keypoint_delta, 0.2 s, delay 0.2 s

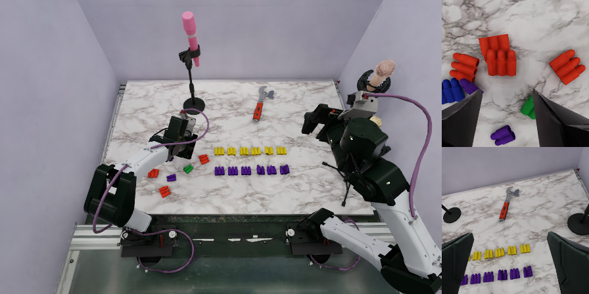R 291 544 420, 3 15 99, 98 18 -6, 87. L -156 874 498, 10 81 58, 95 9 -29, 57. Camera 947, 0 86 51, 100 0 0

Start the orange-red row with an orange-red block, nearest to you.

R500500500496499500505501500 L491505501508496504501494509
